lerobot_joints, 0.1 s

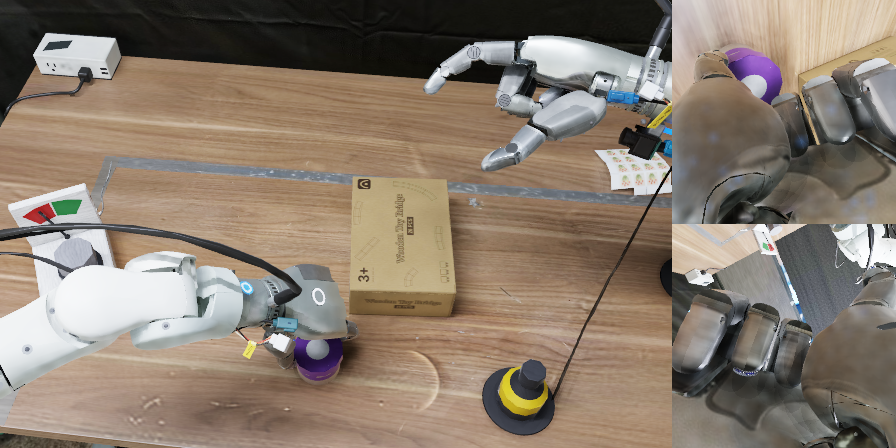R joints -17 -45 -32 -87 29 29 51, 501 -31 384, -40 74 -54, -77 -59 -23, 81, tips -53 -121 233, -51 -217 233, -13 -144 130, 6 -146 130, 25 -150 123. L joints 33 66 47 -121 55 -23 -25, 431 122 45, 21 15 -97, 60 -80 1, 62, tips -43 129 238, -44 203 237, -12 143 138, 9 144 134, 28 149 125. Camera 25 52 849, 60 6 -80, 9 -100 0
{"right_j1.pos": -16.5, "right_j2.pos": -45.4, "right_j3.pos": -32.4, "right_j4.pos": -86.7, "right_j5.pos": 29.1, "right_j6.pos": 28.6, "right_j7.pos": 51.1, "right_grip.pos": 86, "right_thumb_x.pos": -53.0, "right_thumb_y.pos": -121.2, "right_thumb_z.pos": 233.3, "right_index_x.pos": -50.6, "right_index_y.pos": -217.1, "right_index_z.pos": 233.3, "right_middle_x.pos": -13.3, "right_middle_y.pos": -144.1, "right_middle_z.pos": 130.4, "right_ring_x.pos": 6.0, "right_ring_y.pos": -145.6, "right_ring_z.pos": 130.0, "right_little_x.pos": 24.7, "right_little_y.pos": -150.3, "right_little_z.pos": 122.6, "left_j1.pos": 32.9, "left_j2.pos": 65.7, "left_j3.pos": 46.6, "left_j4.pos": -120.5, "left_j5.pos": 55.3, "left_j6.pos": -23.0, "left_j7.pos": -25.1, "left_grip.pos": 65, "left_thumb_x.pos": -42.7, "left_thumb_y.pos": 129.2, "left_thumb_z.pos": 237.6, "left_index_x.pos": -43.7, "left_index_y.pos": 202.9, "left_index_z.pos": 237.0, "left_middle_x.pos": -12.2, "left_middle_y.pos": 143.3, "left_middle_z.pos": 138.2, "left_ring_x.pos": 8.7, "left_ring_y.pos": 144.2, "left_ring_z.pos": 133.9, "left_little_x.pos": 28.5, "left_little_y.pos": 149.2, "left_little_z.pos": 125.1}

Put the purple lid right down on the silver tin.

{"right_j1.pos": -16.5, "right_j2.pos": -45.4, "right_j3.pos": -32.4, "right_j4.pos": -86.7, "right_j5.pos": 29.1, "right_j6.pos": 28.6, "right_j7.pos": 51.1, "right_grip.pos": 85, "right_thumb_x.pos": -53.0, "right_thumb_y.pos": -121.3, "right_thumb_z.pos": 233.3, "right_index_x.pos": -50.5, "right_index_y.pos": -216.9, "right_index_z.pos": 233.4, "right_middle_x.pos": -13.3, "right_middle_y.pos": -144.1, "right_middle_z.pos": 130.4, "right_ring_x.pos": 6.0, "right_ring_y.pos": -145.6, "right_ring_z.pos": 130.0, "right_little_x.pos": 24.7, "right_little_y.pos": -150.3, "right_little_z.pos": 122.6, "left_j1.pos": 32.7, "left_j2.pos": 65.7, "left_j3.pos": 46.7, "left_j4.pos": -120.5, "left_j5.pos": 55.3, "left_j6.pos": -23.0, "left_j7.pos": -25.2, "left_grip.pos": 27, "left_thumb_x.pos": -42.7, "left_thumb_y.pos": 129.2, "left_thumb_z.pos": 237.6, "left_index_x.pos": -43.5, "left_index_y.pos": 202.2, "left_index_z.pos": 237.0, "left_middle_x.pos": -12.2, "left_middle_y.pos": 143.3, "left_middle_z.pos": 138.2, "left_ring_x.pos": 8.7, "left_ring_y.pos": 144.1, "left_ring_z.pos": 134.0, "left_little_x.pos": 28.5, "left_little_y.pos": 149.2, "left_little_z.pos": 125.0}
